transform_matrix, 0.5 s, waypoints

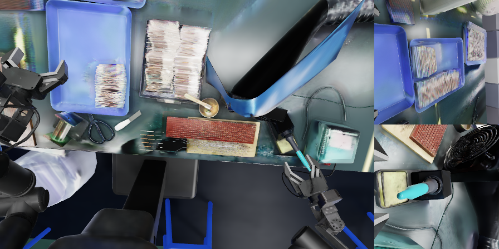R 160 -559 81, 66 30 -69, 42 -91 1, 69. L 457 209 192, 79 -17 -59, -20 -98 2, 107. Camera 447 -154 797, -25 -2 -97, 7 -100 1
right matrix: 0.620 0.423 0.660 0.160 0.294 -0.906 0.304 -0.559 0.727 0.005 -0.686 0.081; gripper: 0.069
left matrix: 0.583 -0.197 0.788 0.457 -0.104 -0.980 -0.168 0.209 0.806 0.016 -0.592 0.192; gripper: 0.107

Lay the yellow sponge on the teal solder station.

right matrix: 0.634 0.401 0.661 0.157 0.279 -0.916 0.288 -0.559 0.721 0.002 -0.693 0.070; gripper: 0.070
